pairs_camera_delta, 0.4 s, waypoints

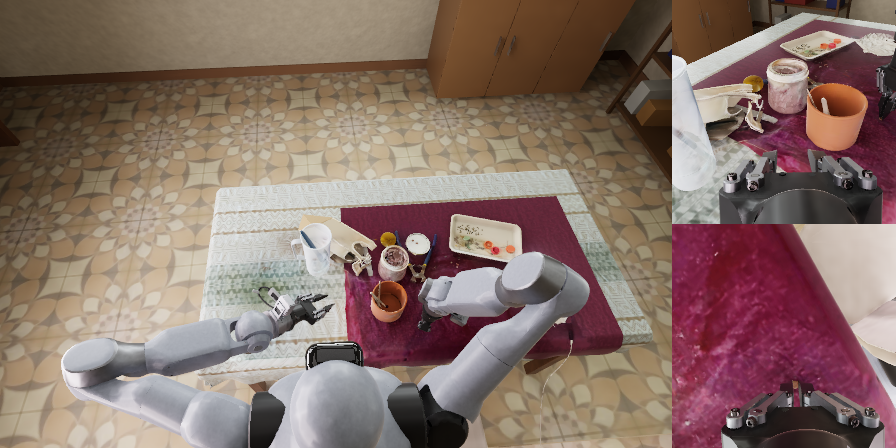R 286 348 1293, -3 54 84, -45 75 -49, 7. L -22 240 1201, 64 -11 76, 62 65 -43, 35. Camera 1281, 0 -55 -83

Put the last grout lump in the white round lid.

R: position x=+0 y=-21 z=-30 rotation rx=+0.1 ry=+0.0 rz=+0.0 grip=-7 | L: position x=+0 y=+0 z=+0 rotation rx=+0.0 ry=+0.0 rz=+0.1 grip=+1
